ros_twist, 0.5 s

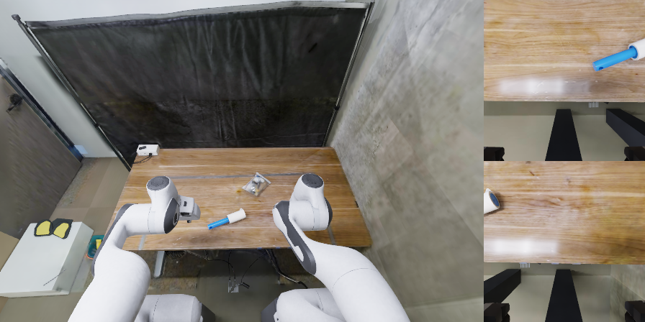R 326 -248 319, 0 0 -100, 2 -100 0, 78. L 325 249 317, -2 -1 -100, 0 -100 1, 78. Camera -52 6 1165, 64 -3 -77, -4 -100 2

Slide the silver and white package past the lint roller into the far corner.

right_twist: {linear: {x: 0.000, y: 0.000, z: 0.000}, angular: {x: 0.00, y: 0.00, z: 0.00}}
right_gripper: {position: 0.078}
left_twist: {linear: {x: 0.081, y: -0.117, z: -0.057}, angular: {x: 0.01, y: 0.00, z: 0.21}}
left_gripper: {position: 0.078}
